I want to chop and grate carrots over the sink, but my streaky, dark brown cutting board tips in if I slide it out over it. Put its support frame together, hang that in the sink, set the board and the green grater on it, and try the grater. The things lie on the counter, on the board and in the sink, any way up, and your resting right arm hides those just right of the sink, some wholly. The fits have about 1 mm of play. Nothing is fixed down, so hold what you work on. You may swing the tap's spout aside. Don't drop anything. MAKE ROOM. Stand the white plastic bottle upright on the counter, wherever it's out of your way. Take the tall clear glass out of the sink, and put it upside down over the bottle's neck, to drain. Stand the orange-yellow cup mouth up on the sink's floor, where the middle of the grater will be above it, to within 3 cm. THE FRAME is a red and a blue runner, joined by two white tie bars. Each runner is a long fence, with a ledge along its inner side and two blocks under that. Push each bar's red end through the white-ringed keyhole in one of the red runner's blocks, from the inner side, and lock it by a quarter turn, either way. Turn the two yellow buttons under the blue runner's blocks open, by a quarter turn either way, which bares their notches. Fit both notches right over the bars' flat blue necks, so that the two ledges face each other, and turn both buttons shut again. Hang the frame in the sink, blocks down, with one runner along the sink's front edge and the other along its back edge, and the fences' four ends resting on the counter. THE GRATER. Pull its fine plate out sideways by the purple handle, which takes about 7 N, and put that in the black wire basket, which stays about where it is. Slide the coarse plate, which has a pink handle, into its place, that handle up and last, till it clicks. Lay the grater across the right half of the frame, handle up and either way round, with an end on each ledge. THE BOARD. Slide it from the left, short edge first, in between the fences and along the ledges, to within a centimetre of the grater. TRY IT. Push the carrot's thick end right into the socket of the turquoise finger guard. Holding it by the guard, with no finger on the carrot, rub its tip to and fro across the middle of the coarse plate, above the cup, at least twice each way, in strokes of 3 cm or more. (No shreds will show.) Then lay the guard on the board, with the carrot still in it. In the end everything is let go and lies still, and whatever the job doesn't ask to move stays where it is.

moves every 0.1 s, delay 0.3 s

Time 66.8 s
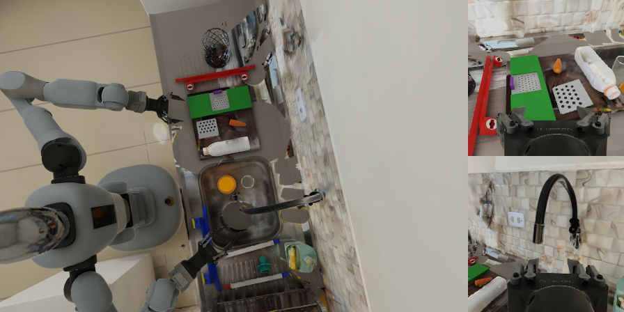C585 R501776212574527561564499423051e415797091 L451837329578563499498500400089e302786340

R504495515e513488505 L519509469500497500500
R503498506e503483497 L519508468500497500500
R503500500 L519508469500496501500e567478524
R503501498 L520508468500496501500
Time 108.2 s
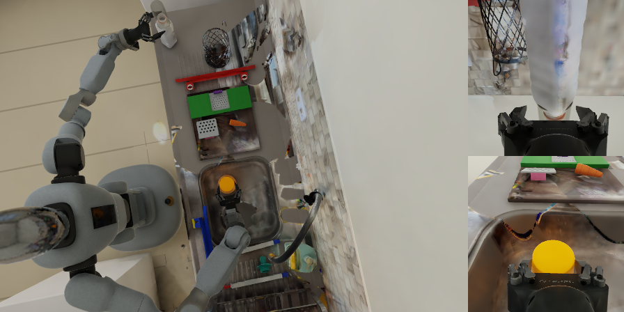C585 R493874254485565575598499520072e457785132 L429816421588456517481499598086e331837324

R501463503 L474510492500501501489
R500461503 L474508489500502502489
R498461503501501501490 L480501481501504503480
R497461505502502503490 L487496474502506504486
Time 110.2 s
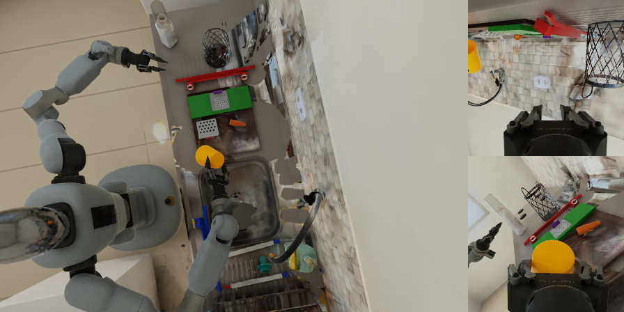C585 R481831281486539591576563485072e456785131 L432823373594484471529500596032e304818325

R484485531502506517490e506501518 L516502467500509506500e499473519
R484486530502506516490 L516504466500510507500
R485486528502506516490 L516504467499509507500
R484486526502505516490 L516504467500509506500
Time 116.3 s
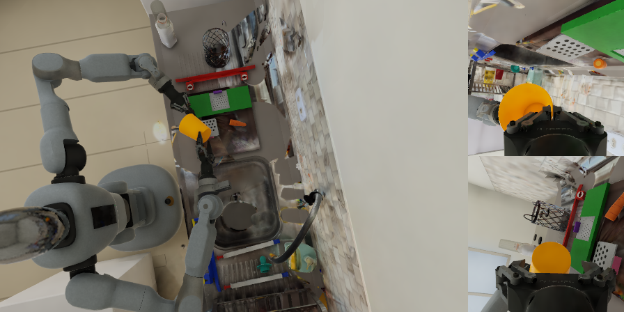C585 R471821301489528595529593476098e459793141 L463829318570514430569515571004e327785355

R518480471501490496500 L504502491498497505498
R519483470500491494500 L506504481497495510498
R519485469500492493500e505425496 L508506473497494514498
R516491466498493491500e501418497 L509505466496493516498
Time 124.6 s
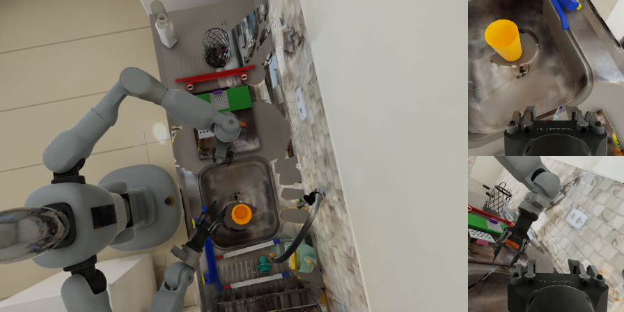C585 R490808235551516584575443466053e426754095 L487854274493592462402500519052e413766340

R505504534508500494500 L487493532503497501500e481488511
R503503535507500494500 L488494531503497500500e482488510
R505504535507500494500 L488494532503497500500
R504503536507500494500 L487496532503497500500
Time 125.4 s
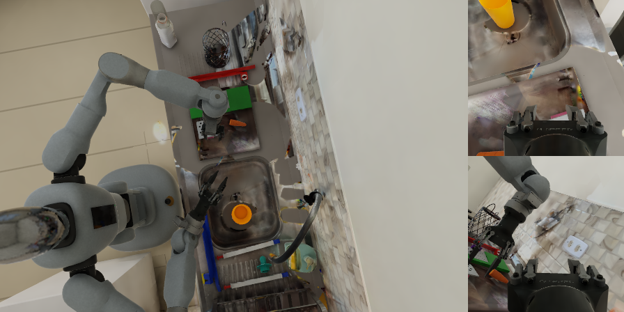C585 R490808263551489585565440453053e453768123 L478850301495595469401498510052e397761350

R506504535508501493500 L487500532503496500500
R506505534507501494500 L487500532503497499500e480494507
R506505532506500494500 L487500532503497499500e480493506
R506504523504501495500 L487500531503496499500
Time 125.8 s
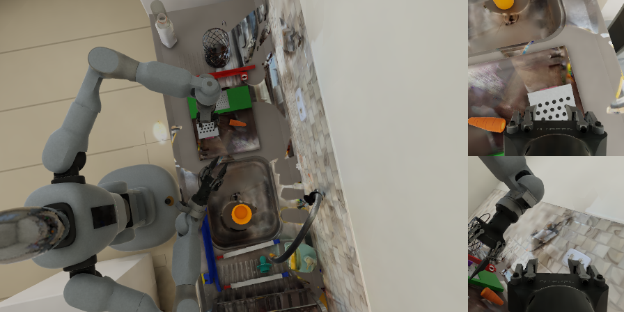C585 R491808277549475584560440447053e459780137 L473849315497596474400498504052e389760354

R506503515503501497500e499519515 L487501532503496500500
R505502507e498513505 L486501532503496500500
R505502502 L487500532503496499500
R504501500 L487500533503495499500
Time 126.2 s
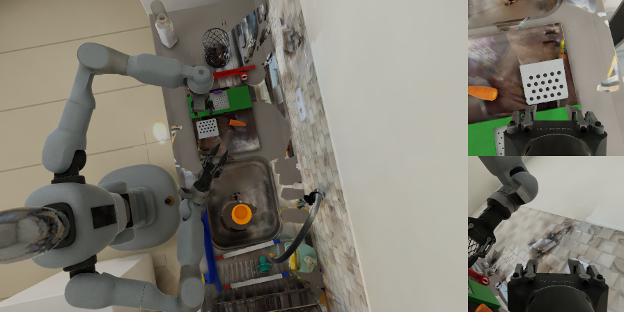C585 R491809288547465581556441442053e462788150 L468849328499597478400499498052e381759357

R503501500 L487500532503496499500
R503501500 L486499532503496500500
R503501500 L485498532503496500500
L487498531503496500500
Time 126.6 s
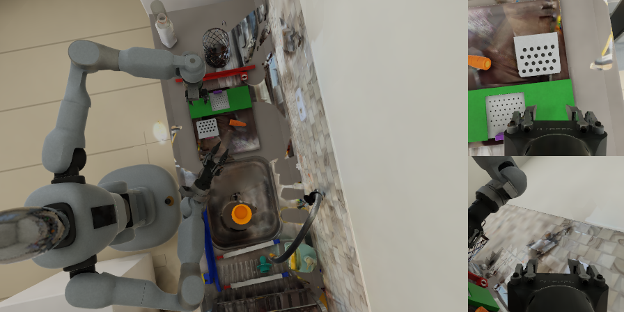C585 R492809289547464581556442441053e461791151 L462850342501598482400500492052e373761359

L488498527503496500500
L491498520502497500500
L493498516501498500500
Re498505497 L494499515501498500500e496495500
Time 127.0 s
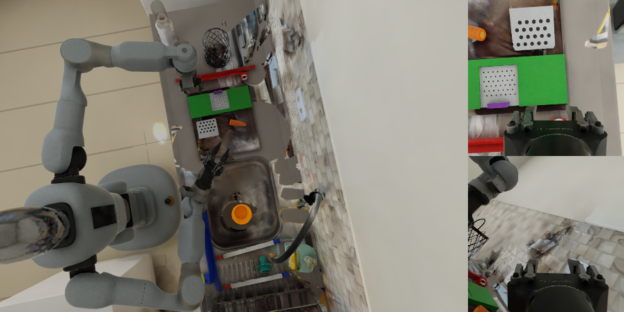C585 R493810289547464581556441441053e461791151 L457849354502599487401500487052e367762360

Re498506496 L495499514502498500500e496494500
R502501498 L496499511
L497499508
L497499507500499500500
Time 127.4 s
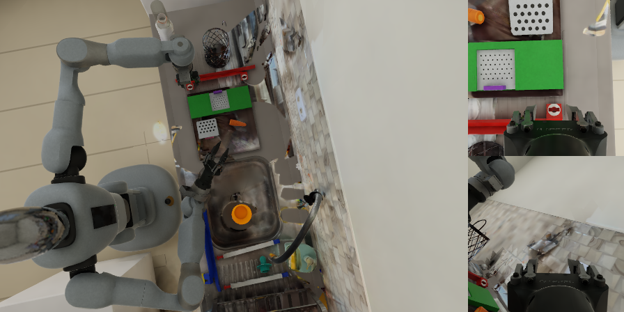C585 R492809290546464581556441442053e461792151 L453849361502599489401500484052e364762360

L497499506
L498499506501499500500
L498499506e500494499
L498499506501499500500e500493499
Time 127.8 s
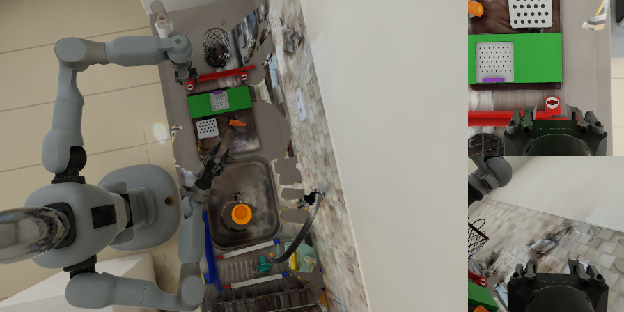C585 R493810289547464581556441441053e461792150 L452849364502599490401500483052e362761360

L499499505
L501499502
hold
hold
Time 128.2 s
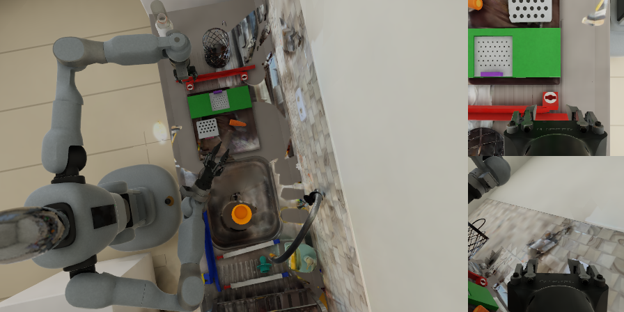C585 R493810289547464581556441441053e461793150 L451849366502600491402500481052e362760360

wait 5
L500505499
L500511499
L499517498
L498518498
L498515498
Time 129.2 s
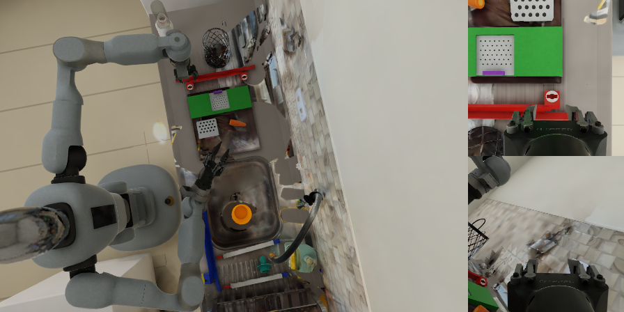C585 R493810289547464581556441441053e461793150 L452849366502600491402501481052e362760360

L499512498
L499510497e505495499
L499509498e505494499
L499507499
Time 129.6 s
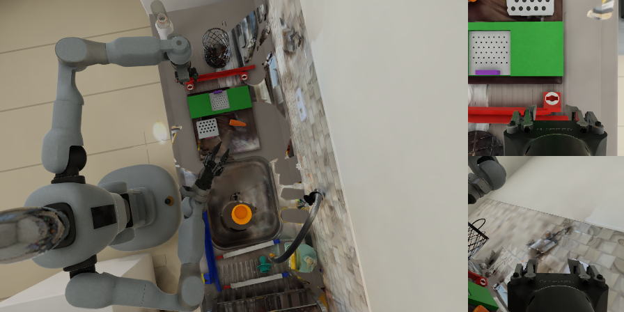C585 R493810289547464581556441441053e461793150 L451855366502600491402501481052e363760360

L500505498
L499505498
L499507498
L499507498
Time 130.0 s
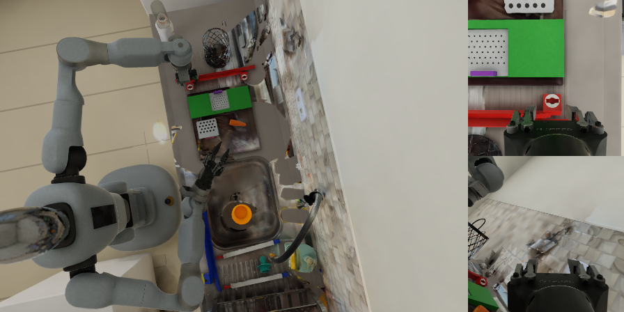C585 R493810289547464581556441441053e461793150 L452858366502600491402501481052e364759360

L498504499499500501460
L499502499499500501460
L499501500500500501460
L499501500500500500470
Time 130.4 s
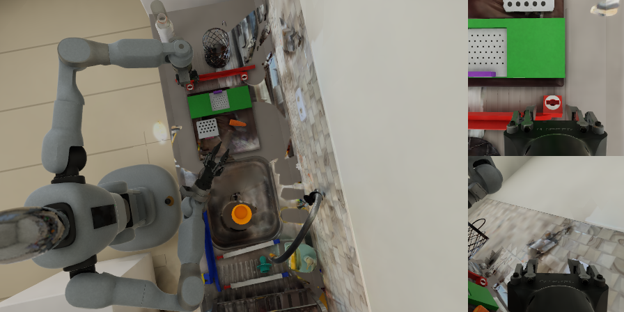C585 R493810289547464581556441441053e461793150 L452860365502600491402500481048e364759360

L499501500500500500470
L499501500500500500470
hold
hold
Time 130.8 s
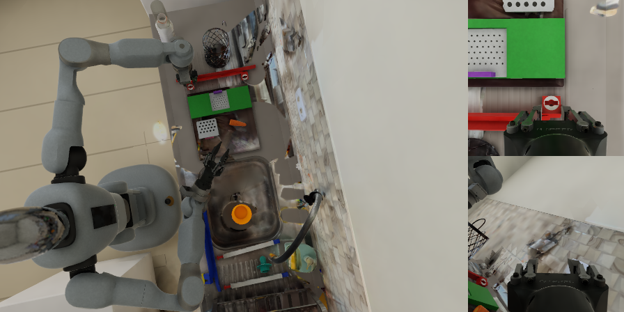C585 R493810289547464581556441441053e461793150 L452860365502600491402500482032e365759360

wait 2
R501498504 L499496500
R503496507 L499492500
R506492512 L501482499
R508489516500501499500 L503474498501501499490
R507489515 L507475495503503495490
R505492511 L508480492505505492490
R503496505e499506501 L509487487508508489490
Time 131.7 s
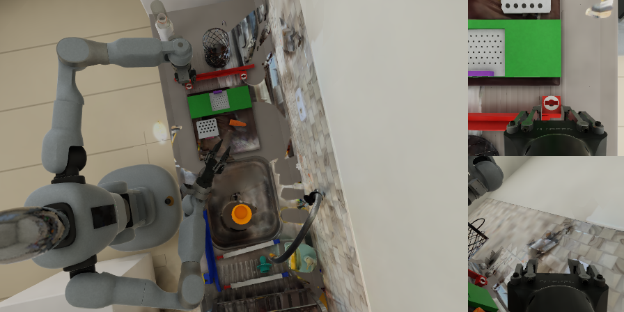C585 R494808292547464581556441441053e461793152 L450857365501600491402499482032e363759360

R501498502e498507498 L512490484509510487490
R501500500 L511492480509511487490
L511492482510511486490
L512492481510511486490
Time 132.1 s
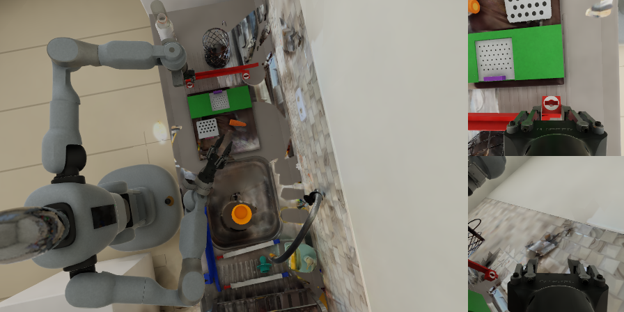C585 R496806296547463580555440441053e461793155 L453850364512599501401512489032e355763361

L511492480509511486490
L511491481510511486490
Re498506497 L510492482510511487490
Re498507497 L511492481510511487490
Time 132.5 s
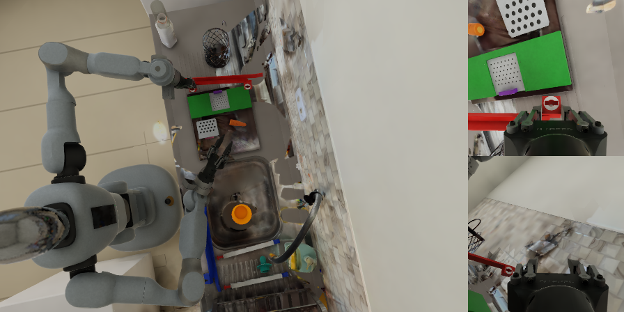C585 R496806296547463580555441441053e461794154 L457848359531594512405531507032e344772360

L510493482510511487490
L509494482509511487490
L508494482509510487490
L508494484509509488490e480505492
